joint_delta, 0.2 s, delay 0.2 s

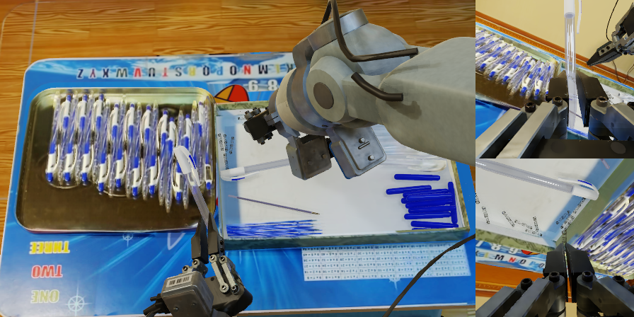R joints 43 67 -105 80 -54 25 -6, 637 -39 77, 37 35 -86, -56 82 9, 3. L joints 53 -69 34 -104 -29 -21 -66, 492 14 98, 100 5 -7, 7 -91 40, 9. Camera 88 -18 916, 51 0 -86, -1 -100 0

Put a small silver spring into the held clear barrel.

R504412526618454345523497 L500500500500500500500491
